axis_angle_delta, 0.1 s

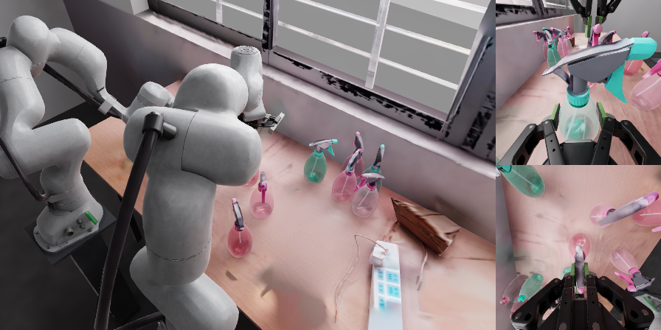R 491 -16 217, 1 0 -100, -95 -31 -1, 18. L 501 139 113, 19 -92 -35, -98 -21 1, 72. Camera -140 -617 1049, 50 47 -73, 69 -73 0

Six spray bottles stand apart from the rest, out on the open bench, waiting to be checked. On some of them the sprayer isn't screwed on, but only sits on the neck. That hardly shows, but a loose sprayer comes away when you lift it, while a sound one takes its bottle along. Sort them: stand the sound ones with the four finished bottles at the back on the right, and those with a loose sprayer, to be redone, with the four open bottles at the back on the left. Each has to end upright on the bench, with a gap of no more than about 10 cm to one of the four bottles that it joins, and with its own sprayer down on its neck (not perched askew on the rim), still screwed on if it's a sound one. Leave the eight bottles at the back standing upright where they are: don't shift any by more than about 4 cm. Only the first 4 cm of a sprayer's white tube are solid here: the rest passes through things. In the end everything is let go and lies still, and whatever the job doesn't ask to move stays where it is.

right position: 7.3 -6.6 0.6; rotation: -0.12 0.99 -0.07 0.8; gripper: 0.0
left position: 5.9 2.5 -0.2; rotation: -0.01 -0.03 1.00 13.1; gripper: 3.1
